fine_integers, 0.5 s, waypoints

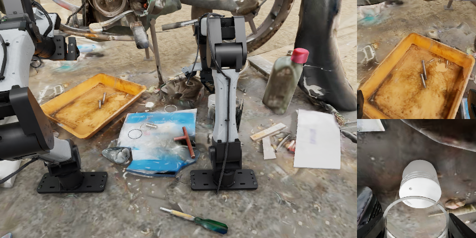R 382 -233 103, -2 -19 -98, 99 -16 1, 55. L 278 272 304, 82 -2 -57, -1 -100 1, 98. Camera -448 -93 636, 76 0 -65, -1 -100 -1
38239,-23313,10262,22930,19416,-2032,5478,27757,27154,30421,27681,-111,14547,9820

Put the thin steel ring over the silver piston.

38645,-24141,9083,22835,19545,-2445,4997,27757,27149,30431,27679,-119,14552,9820
